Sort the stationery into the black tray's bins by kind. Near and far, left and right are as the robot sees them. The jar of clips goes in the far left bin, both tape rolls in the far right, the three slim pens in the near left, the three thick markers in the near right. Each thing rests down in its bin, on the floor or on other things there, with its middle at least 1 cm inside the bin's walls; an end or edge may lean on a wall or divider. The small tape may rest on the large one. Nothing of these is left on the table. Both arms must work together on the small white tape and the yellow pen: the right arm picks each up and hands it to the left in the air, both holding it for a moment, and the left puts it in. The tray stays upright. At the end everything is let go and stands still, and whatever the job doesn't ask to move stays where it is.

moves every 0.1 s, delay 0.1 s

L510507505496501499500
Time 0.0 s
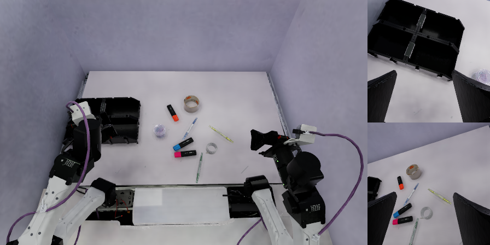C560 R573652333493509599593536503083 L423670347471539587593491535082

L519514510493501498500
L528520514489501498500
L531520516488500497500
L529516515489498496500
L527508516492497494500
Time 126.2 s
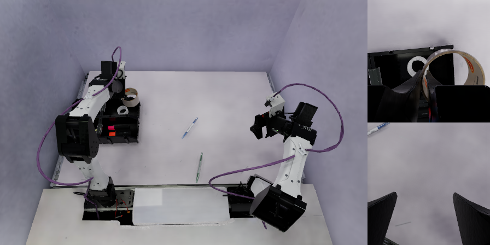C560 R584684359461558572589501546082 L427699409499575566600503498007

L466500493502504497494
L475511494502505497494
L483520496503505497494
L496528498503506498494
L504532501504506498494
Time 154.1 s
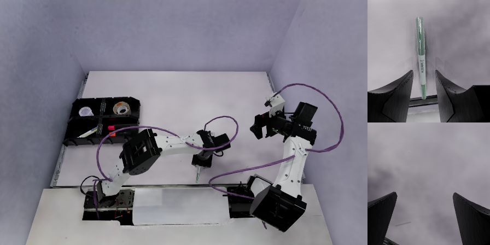C560 R584684359461558572589502546082 L526732331504598521598501479032

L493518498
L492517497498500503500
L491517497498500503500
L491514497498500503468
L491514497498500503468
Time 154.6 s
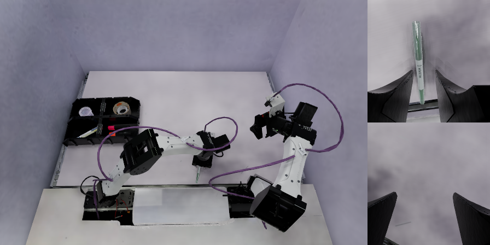C560 R584684359461558572589502546082 L527734331505598522598500479021

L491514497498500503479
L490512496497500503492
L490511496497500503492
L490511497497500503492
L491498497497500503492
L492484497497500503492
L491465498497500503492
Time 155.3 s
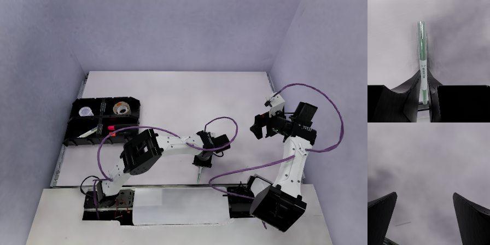C560 R584684359461558572589502546082 L527734331504598522598500479008

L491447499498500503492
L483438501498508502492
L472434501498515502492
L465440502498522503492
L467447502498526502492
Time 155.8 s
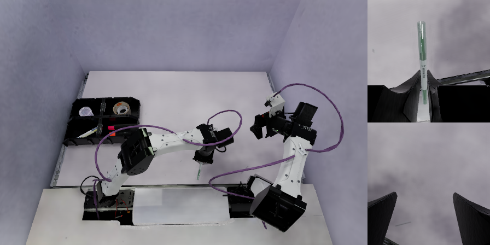C560 R584684359461558572589502546082 L525719331504598521596502472008

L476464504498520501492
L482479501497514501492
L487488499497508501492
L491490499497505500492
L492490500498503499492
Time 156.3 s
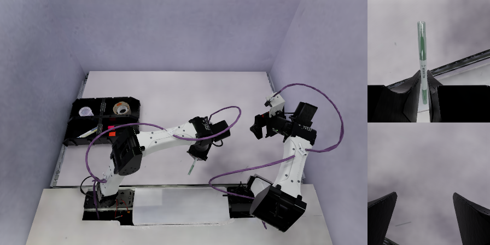C560 R584684359461558572589502546082 L520710332506598520589504455008

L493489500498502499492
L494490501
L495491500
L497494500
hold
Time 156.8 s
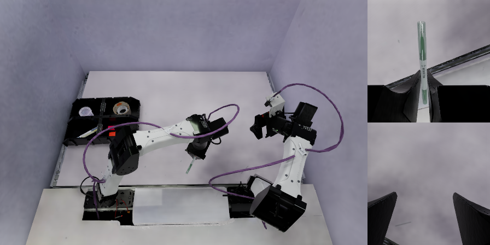C560 R584684359461558572589502546082 L519707332507598518589502454008

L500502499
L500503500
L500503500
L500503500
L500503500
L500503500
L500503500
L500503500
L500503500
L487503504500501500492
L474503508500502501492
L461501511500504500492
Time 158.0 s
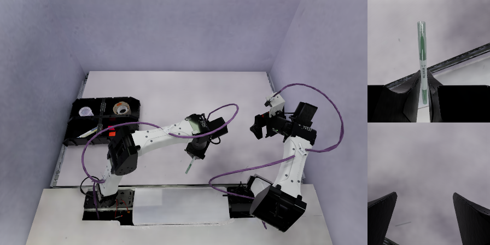C560 R584684359461558572589502546082 L517708332506598517589503454008

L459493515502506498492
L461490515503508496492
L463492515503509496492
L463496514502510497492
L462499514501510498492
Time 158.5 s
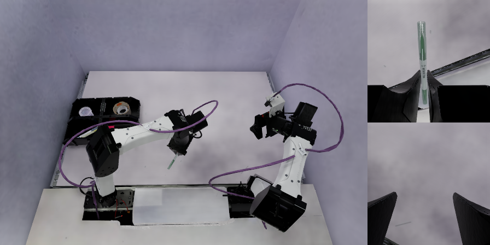C560 R584684359461558572589502546082 L497707337505598517587504450008

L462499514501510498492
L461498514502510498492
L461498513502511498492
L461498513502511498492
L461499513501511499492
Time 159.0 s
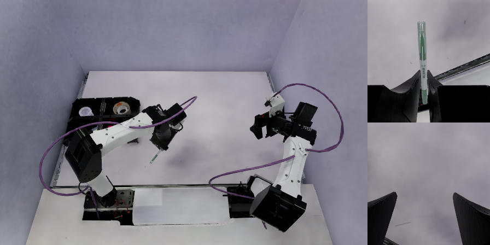C560 R584684359461558572589502546082 L479707342506598517583504445008

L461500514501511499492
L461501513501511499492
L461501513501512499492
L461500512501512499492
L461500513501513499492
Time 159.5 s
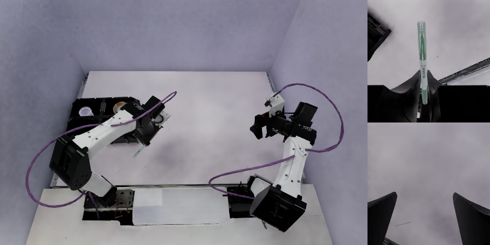C560 R584684359461558572589502546082 L462706347507598517580505440008

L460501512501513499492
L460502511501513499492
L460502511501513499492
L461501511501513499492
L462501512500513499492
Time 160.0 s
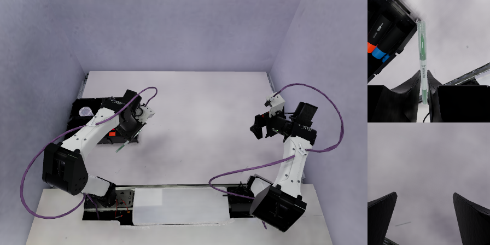C560 R584684359461558572589502546082 L444706353508598518575506434008

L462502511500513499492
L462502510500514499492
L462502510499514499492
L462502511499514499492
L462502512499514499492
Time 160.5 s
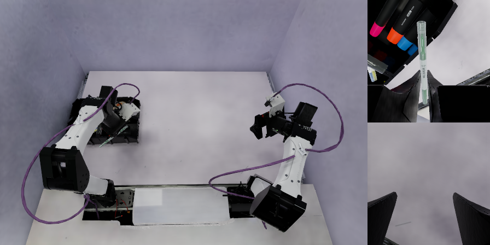C560 R584684359461558572589502546082 L428706356508598519571507430008

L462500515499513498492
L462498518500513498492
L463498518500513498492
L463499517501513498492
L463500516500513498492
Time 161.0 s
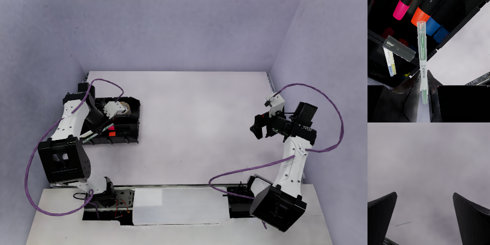C560 R584684359461558572589502546082 L409706361509598517564508424008

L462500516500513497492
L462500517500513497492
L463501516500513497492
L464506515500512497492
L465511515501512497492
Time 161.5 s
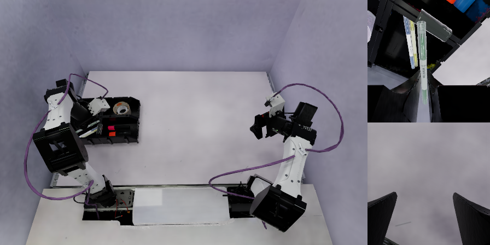C560 R584684359461558572589502546082 L391706366510598517557508418008

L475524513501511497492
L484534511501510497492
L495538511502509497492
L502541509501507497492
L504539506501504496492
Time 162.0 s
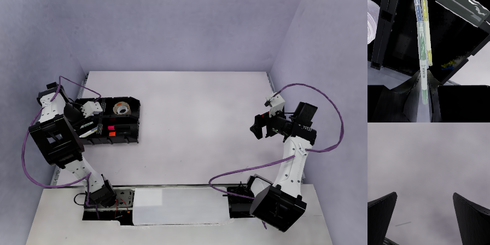C560 R584684359461558572589502546082 L384715368511598515550508414008

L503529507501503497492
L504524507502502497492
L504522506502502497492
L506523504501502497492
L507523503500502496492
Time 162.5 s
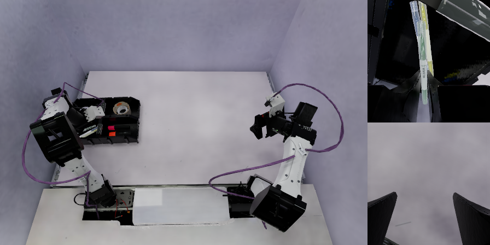C560 R584684359461558572589502546082 L383722368511598516549509413008

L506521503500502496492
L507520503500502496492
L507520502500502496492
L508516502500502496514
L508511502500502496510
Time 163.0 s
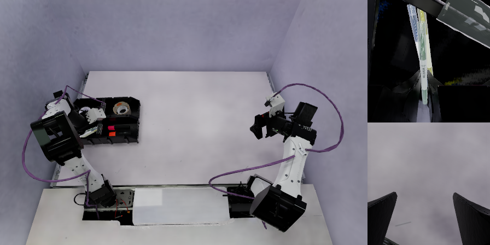C560 R584684359461558572589502546082 L383726369511598517549509413009

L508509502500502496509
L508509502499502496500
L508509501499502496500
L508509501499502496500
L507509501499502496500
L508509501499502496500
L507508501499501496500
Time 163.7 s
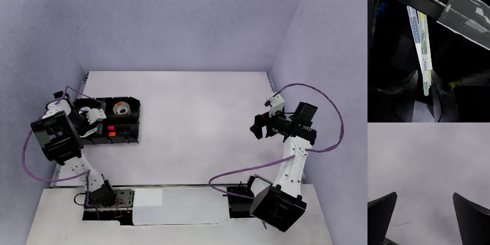C560 R584684359461558572589502546082 L383727369511598516549509413019

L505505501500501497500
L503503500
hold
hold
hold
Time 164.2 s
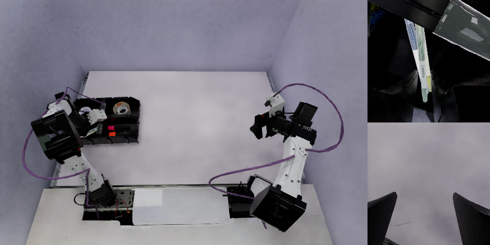C560 R584684359461558572589502546082 L385728369514598516548507413019

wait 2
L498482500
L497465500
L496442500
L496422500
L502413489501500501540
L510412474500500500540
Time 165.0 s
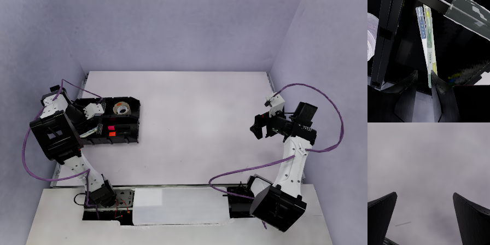C560 R584684359461558572589502546082 L383716371514598517548509412024

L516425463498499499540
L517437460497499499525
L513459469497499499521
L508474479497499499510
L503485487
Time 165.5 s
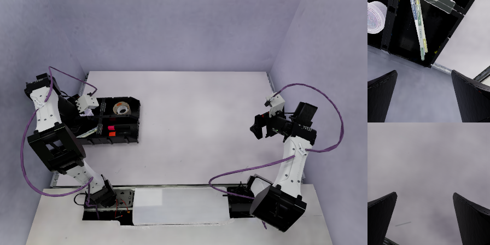C560 R584684359461558572589502546082 L388694363515598516547508412081

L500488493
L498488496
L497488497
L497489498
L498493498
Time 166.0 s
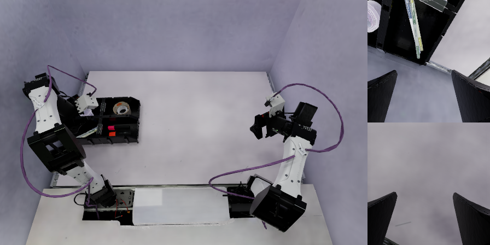C560 R584684359461558572589502546082 L388692362515598516548507412081

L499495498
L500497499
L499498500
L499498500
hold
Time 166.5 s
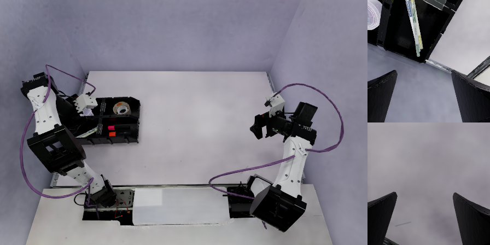C560 R584684359461558572589502546082 L388691361515598516548507413081

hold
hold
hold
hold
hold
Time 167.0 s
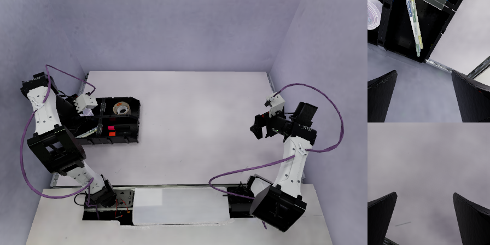C560 R584684359461558572589502546082 L388691361515598516548507413081

hold
hold
hold
hold
hold
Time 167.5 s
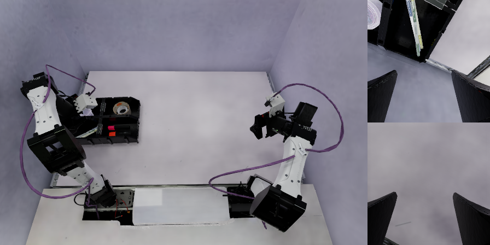C560 R584684359461558572589502546082 L388691361514598516548507413081

hold
hold
hold
hold
hold
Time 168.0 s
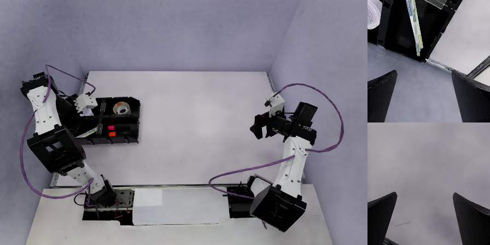C560 R584684359461558572589502546082 L388691361514598516548507413081

done
